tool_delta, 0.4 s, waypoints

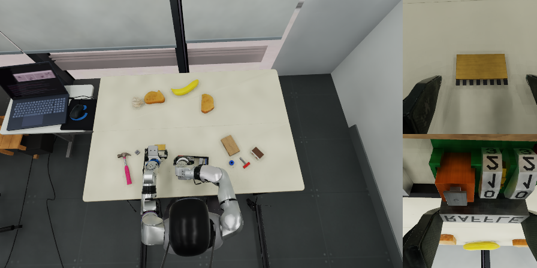R -88 1061 254, 4 86 51, -100 1 6, 70. L -240 1065 296, -1 64 77, 100 0 2, 81. Camera 1104, 0 94 35, 100 0 0

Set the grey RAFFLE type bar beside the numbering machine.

R504500502500501500488 L501500500499500500501
